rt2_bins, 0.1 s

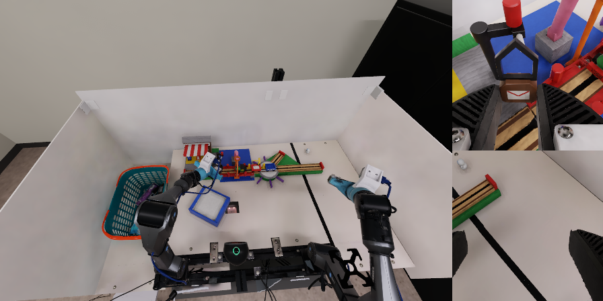R 197 -413 254, 54 -45 -71, -64 -77 0, 89. L 449 101 83, 65 -50 -57, -62 -78 -2, 28. Camera -68 77 866, 62 -3 -79, -7 -100 -1

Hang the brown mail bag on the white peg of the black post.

0 128 128 128 128 128 128 9 128 128 128 127 128 128 211
